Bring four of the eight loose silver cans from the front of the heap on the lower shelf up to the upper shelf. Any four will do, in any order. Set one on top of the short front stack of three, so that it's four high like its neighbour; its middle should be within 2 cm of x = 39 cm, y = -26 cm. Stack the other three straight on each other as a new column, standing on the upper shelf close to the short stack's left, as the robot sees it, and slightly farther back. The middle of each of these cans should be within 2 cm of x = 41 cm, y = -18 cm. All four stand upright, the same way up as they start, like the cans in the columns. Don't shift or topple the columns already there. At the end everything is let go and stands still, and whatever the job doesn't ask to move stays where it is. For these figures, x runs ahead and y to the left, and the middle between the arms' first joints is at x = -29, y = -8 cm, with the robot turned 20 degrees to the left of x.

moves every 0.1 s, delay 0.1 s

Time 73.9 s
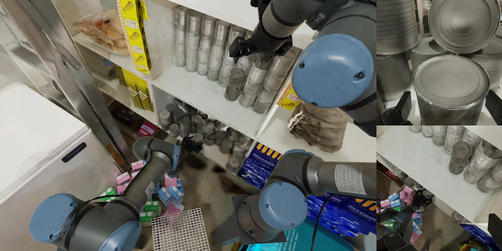C554 R551586375500588548600498504087 L531797431559537571577500436088

L501503500
L501503500
L500503500
L500503499500500500460
L500503499500500500460
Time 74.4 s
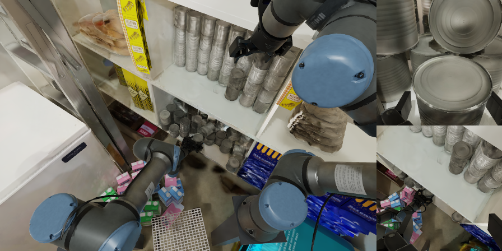C554 R551586375500588548600498504087 L532797431559537571577500436082

L500503499499500500460
L500503499499500500466
L500503499499500500466
L500502499500500500466
L500502498
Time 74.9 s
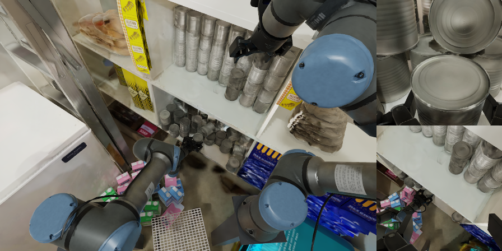C554 R551586375500588548600498504087 L532797431559537571577500436075

L500502498
L500502498
L500502498
L500502499
L500502499
L500502499
L500502499
L500502499
L497498495
L494494492
L492491490
L492488493
L492487493
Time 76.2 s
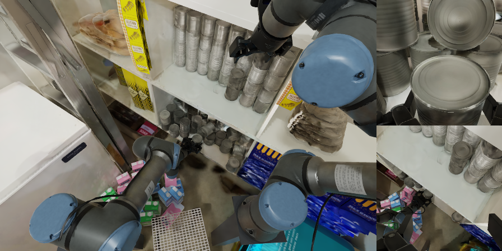C554 R551586375500588548600498504087 L530796428559538571577500436075

L492487492
L492488492
L492488492
L491488493
L491488493
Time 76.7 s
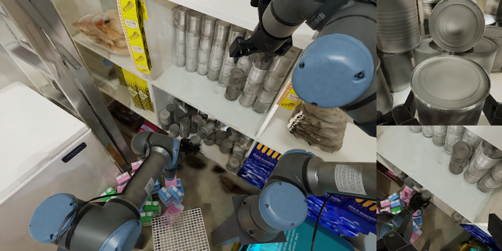C554 R551586375500588548600498504087 L525791423559538571577500436075

L495491496
L498494500
L500497502
L500497502
L500497502
L500497502
L500498502
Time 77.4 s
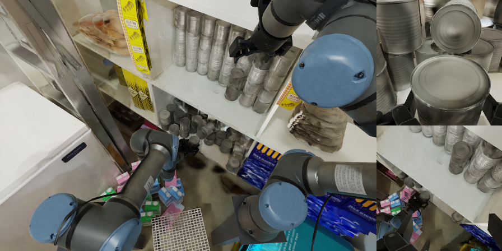C554 R551586375500588548600498504087 L524790422559538571577500436075

hold
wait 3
L500497502500501500490
L500490506499503502490
L499478511498505503490
L497466515497507505490
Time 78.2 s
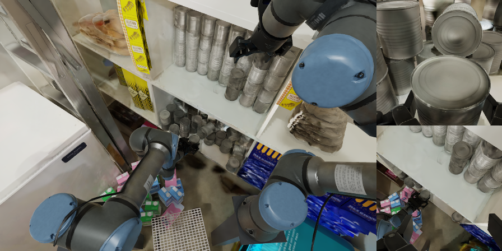C554 R551586375500588548600498504087 L524784425561540568574501433075

L494453515497510505490
L491442513497512506490
L488430508497514505490
L485420500497515504490
L481411490497515502490
